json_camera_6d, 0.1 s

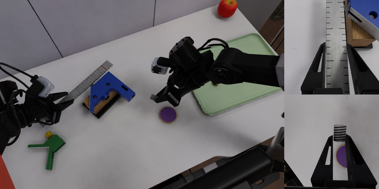R 49 12 640, -61 39 69, 35 -65 68, 16. L -236 11 650, 54 -31 79, 76 59 -29, 30. Camera 687, 0 -41 -91
{"right": {"position": [0.049, 0.012, 0.640], "rotation": [-0.709, -0.656, -0.260, 0.348, -0.645, 0.680], "gripper": 0.016}, "left": {"position": [-0.236, 0.011, 0.650], "rotation": [0.373, -0.748, -0.549, 0.756, 0.588, -0.287], "gripper": 0.030}}

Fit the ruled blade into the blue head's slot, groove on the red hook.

{"right": {"position": [0.029, 0.020, 0.635], "rotation": [-0.684, -0.685, -0.253, 0.374, -0.626, 0.684], "gripper": 0.001}, "left": {"position": [-0.233, 0.013, 0.646], "rotation": [0.375, -0.739, -0.560, 0.754, 0.595, -0.280], "gripper": 0.014}}
